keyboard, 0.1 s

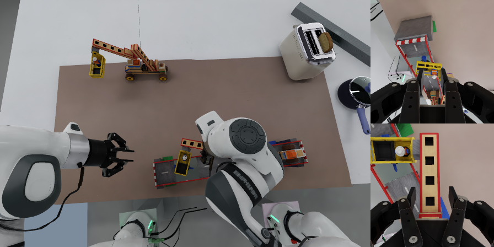R 81 658 69, -12 99 5, 25 -2 97, 56. L -188 605 26, 51 86 -3, 4 0 100, 29. Camera 934, 1 97 23, 100 -1 0

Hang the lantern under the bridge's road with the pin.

R> d2 r11 w3
